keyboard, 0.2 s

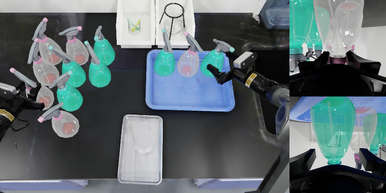R 291 751 516, -62 26 74, -77 -2 -63, 86. L -378 712 387, 25 29 92, -96 -2 27, 31. Camera 860, 1 90 44, 100 -1 0

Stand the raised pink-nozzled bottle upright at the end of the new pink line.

R> a9 f4 w10 i1 L> f6 x31
